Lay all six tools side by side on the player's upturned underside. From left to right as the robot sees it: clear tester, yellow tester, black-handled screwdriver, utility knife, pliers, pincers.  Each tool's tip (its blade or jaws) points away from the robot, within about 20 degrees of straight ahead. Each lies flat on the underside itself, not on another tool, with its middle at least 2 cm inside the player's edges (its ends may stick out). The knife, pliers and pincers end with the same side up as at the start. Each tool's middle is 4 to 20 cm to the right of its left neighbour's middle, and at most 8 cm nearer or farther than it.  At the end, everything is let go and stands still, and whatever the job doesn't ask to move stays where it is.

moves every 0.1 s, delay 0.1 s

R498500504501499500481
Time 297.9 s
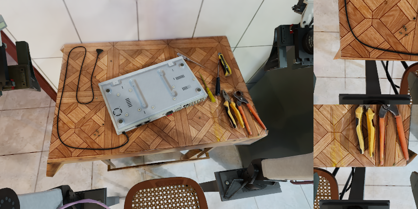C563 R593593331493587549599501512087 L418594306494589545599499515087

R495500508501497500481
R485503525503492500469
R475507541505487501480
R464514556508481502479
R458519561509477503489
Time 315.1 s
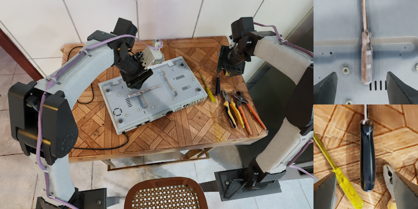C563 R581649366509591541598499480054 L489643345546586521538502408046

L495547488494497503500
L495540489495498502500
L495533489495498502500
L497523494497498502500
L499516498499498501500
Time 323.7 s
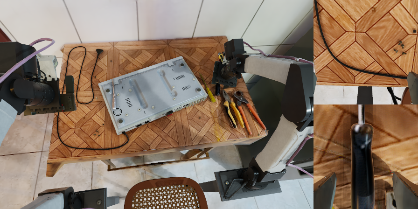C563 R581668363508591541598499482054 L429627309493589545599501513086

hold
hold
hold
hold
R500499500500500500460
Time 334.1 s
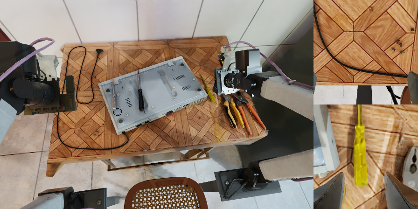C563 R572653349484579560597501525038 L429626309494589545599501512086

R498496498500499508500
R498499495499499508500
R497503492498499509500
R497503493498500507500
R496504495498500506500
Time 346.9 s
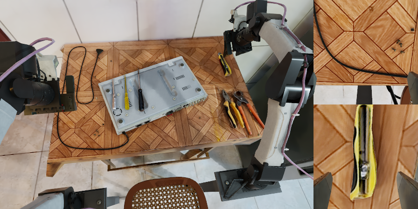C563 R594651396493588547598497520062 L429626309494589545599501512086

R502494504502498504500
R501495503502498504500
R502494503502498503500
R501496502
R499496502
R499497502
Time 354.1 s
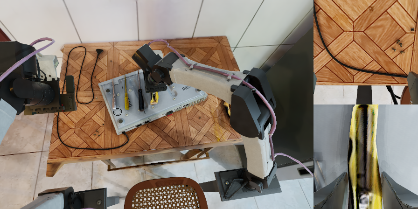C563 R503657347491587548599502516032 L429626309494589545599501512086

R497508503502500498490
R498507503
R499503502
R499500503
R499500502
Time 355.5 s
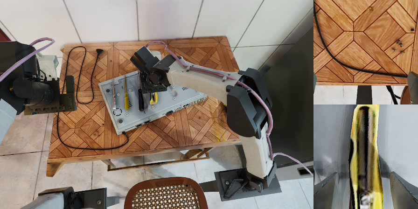C563 R502659349492586550599500515049 L429626309494589545599501512086

R501500498
R501500498
hold
R497480502502500502500
R492461506504500505500
R491445507505500506500
R493436506505500506500
R507439501503500504500
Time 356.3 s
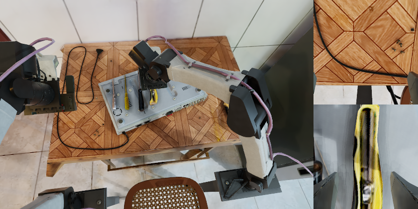C563 R501652349493586550599499515049 L429626309494589545599501512086

R518441499502499504500
R541453495501499503509
R558461494500498504509
R580475491497498502513
R589488488495498501509
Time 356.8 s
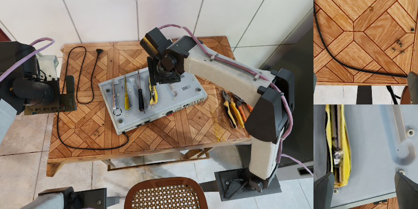C563 R515640346495588548599497516059 L429626309494589545599501512086

R589494484494496501510
R587493482494494502505
R584498483495493503500
R583506484496492503500
R582520482496492503500
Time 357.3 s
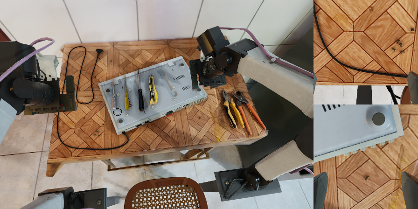C563 R554640341498592540599496514070 L429626309494589545599501512086

R580530481496491502500
R568534482496490503500
R556534484497490503500
R533526488499490503500
R516519491500491503500
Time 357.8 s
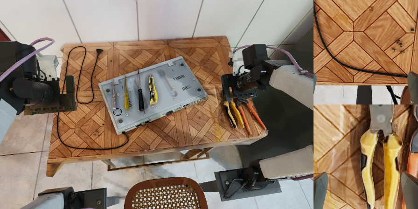C563 R586655336498594533599496516070 L429626309494589545599501512086

R503509495501493504500
R499504495501496504500
R498502495501498504500
R498501496500499504500
R498500496500499504500
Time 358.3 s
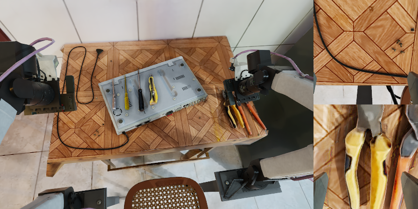C563 R589658335496594533598496522070 L429626309494589545599501512086

R498500497501499504500
R499500497501500503500
R499498498
R499496500
R499496501
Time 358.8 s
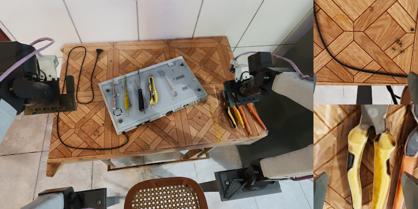C563 R589659334493594532598500522070 L429626309494589545599501512086

R500498501
hold
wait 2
R501503499
R501506498499502500500
R501508497498503500500
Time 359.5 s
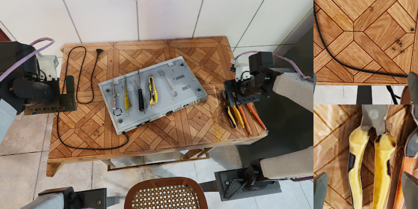C563 R588659334493594534597500522070 L429626309494589545599501512086

R501508498498504500500
R501510498498504500500
R501512498498503500500
R501514498498503500500
R501515497497503499500
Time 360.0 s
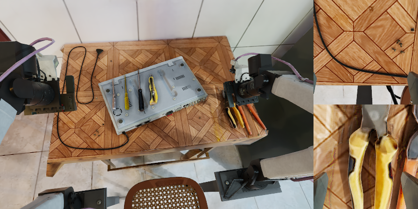C563 R588660334493593535598500521070 L429626309494589545599501512086

R501516496496503499500
R502517496496503499500
R502514497496502499500
R502514497496502499500
R502515498497502499500
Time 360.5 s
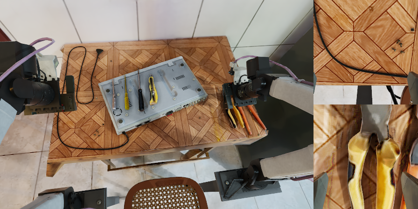C563 R588663334493593535598500520070 L429626309494589545599501512086

R502517497497502499500
R502517495496502499500
R502514497496502499500
R502512499497502499500
R502510499498502499500
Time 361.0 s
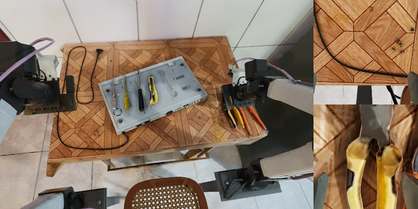C563 R588666334493593536598500520070 L429626309494589545599501512086

R502509497497502499500
R502509496496502499500
R502508497497502499500
R502508497497502499500
R502506498497502499500
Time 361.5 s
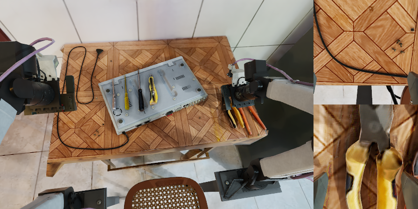C563 R588667334493593535598500519070 L429626309494589545599501512086

R501504498
hold
hold
hold
hold
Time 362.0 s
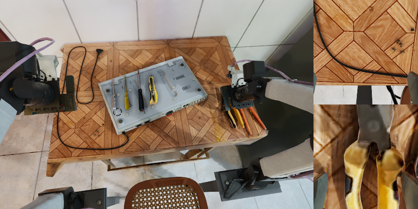C563 R588669334493594533598501518070 L429626309494589545599501512086

hold
hold
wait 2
R499499501501499500460
R500499501501499500460
R499499501501499501460
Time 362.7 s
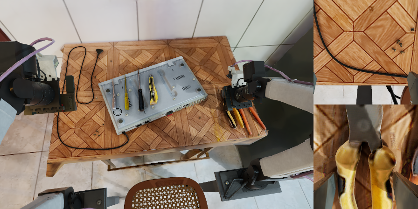C563 R589669333495594533598499517053 L429626309494589545599501512086

R498499501501499501460
R499499501501499501460
R499499501501499501460
R498481511505499501490
R498462521510499501490
R497445521510499501490
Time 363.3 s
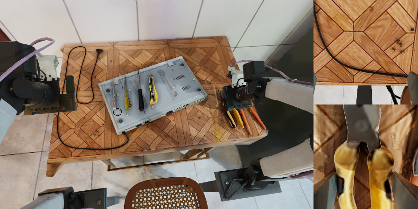C563 R589668333495595532598500517051 L429626309494589545599501512086

R497430523512499501490
R484428521510500501490
R471433517507500501490
R447447518505501501490
R431457521504504501490
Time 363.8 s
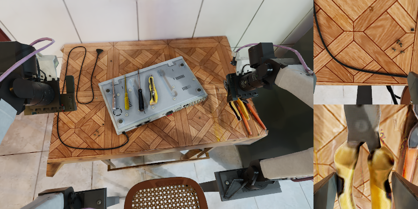C563 R583649335493594533598500520051 L429626309494589545599501512086

R421475524502506501490
R420491523500509500490
R421497524501510499490
R421494526503511499490
R425489529505511500490
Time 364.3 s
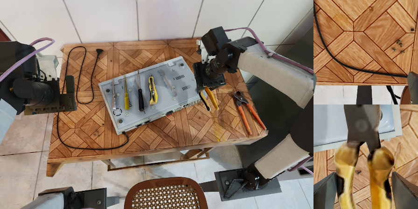C563 R550645342493596529598500522051 L429626309494589545599501512086

R430487528506510501490
R441492525506509501490
R448498522506508501490
R463509517505507500490
R474518513505506500490
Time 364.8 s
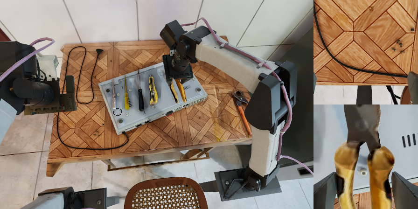C563 R523647350495595530599500517051 L429626309494589545599501512086

R486523510505505500490
R493523508505504500490
R500522502503503498490
R502521499501502497490
R501513500502502497490
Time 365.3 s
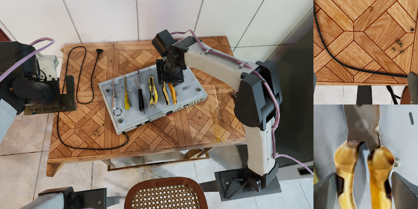C563 R518657353494594533599502513051 L429626309494589545599501512086

R500507500502501498490
R500502501502501498490
R499501501502501498490
R499501501502501498490
R499501501502501498490
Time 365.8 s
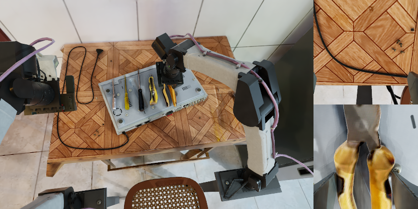C563 R518659353495594532599501513051 L429626309494589545599501512086

hold
hold
hold
hold
hold
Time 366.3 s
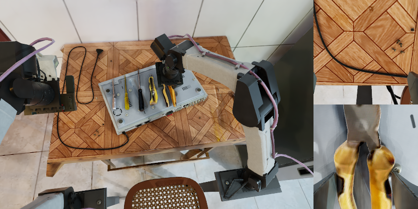C563 R518659353496594534599500513051 L429626309494589545599501512086

R500500501501501500516
R500500501501500500516
R500500500500500500514
R502501498
R501501498
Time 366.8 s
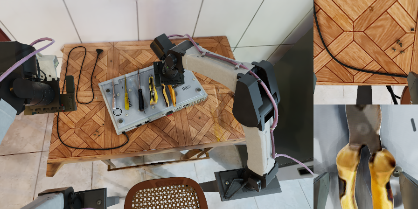C563 R518659353496593535599500512066 L429626309494589545599501512086

R501501498
hold
R496482503502500502500
R492464509505500505500
R492448510506500506500
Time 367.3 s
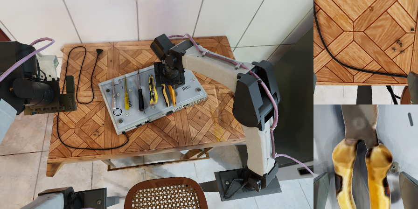C563 R519658353497594534599499512066 L429626309494589545599501512086

R494440507506500505500
R505442502504499504500
R513443501505499504500
R532456497505498503508
R545464496505497503508
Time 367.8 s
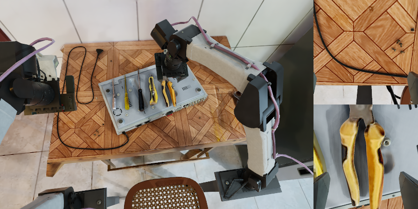C563 R520644352497594534599498513068 L429626309494589545599501512086

R567477492504497502513
R576490489503496500508
R581494485503495500509
R580493484504493501500
R580491484506492502500
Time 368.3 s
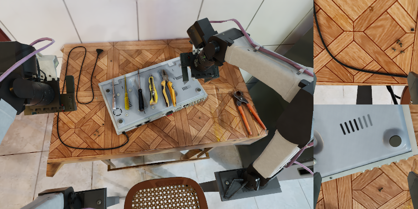C563 R547640348498592538599498512084 L429626309494589545599501512086

R579492484506491502500
R578499484506490502500
R576506484505489502500
R574514483505488502500
R572517483505487502500
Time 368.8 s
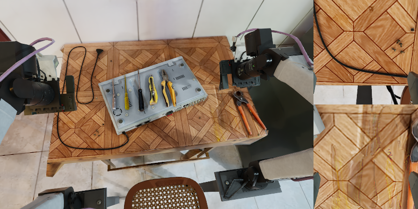C563 R583641343497590544599498512085 L429626309494589545599501512086

R560517485505487502500
R548515487506487502500
R527510492506487503500
R513506495505489503500
R501501499505491502500
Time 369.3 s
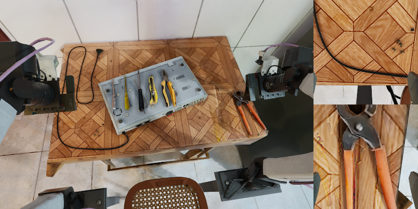C563 R607649338493589546598499518085 L429626309494589545599501512086

R498500499504494502500
R497500498503496502500
R498499498503497503500
R498498498502498503500
R498498498502498502500
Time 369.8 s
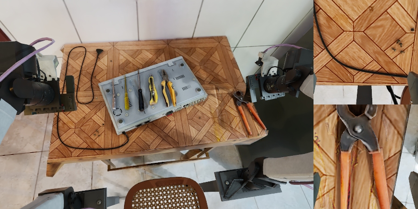C563 R607650338490588547597499522085 L429626309494589545599501512086

R498497498502498502500
R499497499
R500497500
hold
hold
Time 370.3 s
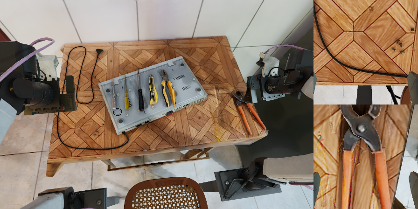C563 R607650337488587548597500524085 L429626309494589545599501512086

hold
hold
R500507495499499500500
R499514491498497500500
R499526491498496500500
R499533494499496500500
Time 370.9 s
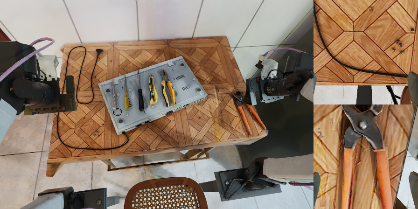C563 R607652336487587548597500526085 L429626309494589545599501512086

R499537496498498500500
R498540495496499501500
R498536494495499502500
R498530494496499501500
R499519498
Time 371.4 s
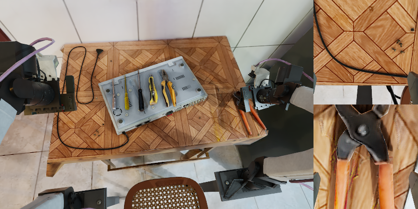C563 R607664335486586549596499528085 L429626309494589545599501512086

R500513500498500501500
R500509500
R499509499
R498509497497500501500
R499509497497500501500
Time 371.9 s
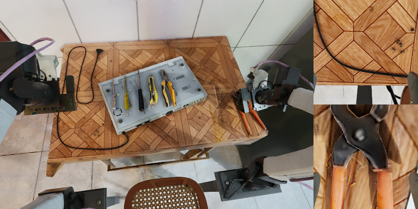C563 R607666336487585550596498528085 L429626309494589545599501512086

R499509497497500501500
R499508497497500501500
R499506498
R499503499
R499502499
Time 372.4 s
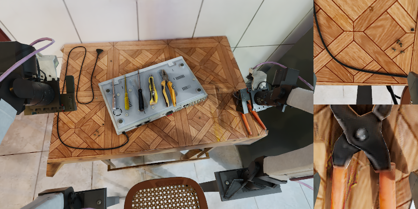C563 R607668336486586549596500528085 L429626309494589545599501512086

hold
hold
hold
R500501500500500500460
R500500500500500500460
R500500500500500500460
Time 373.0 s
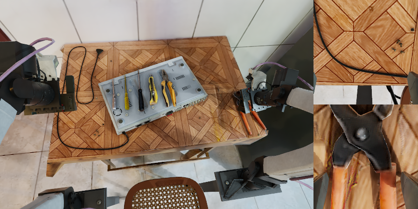C563 R607668335486586548596500528065 L429626309494589545599501512086

R500500500500500500460
R500500500500500500460
R500500500500500500460
R503481509504500498490
R506462519509500497490
R505445518509500497490
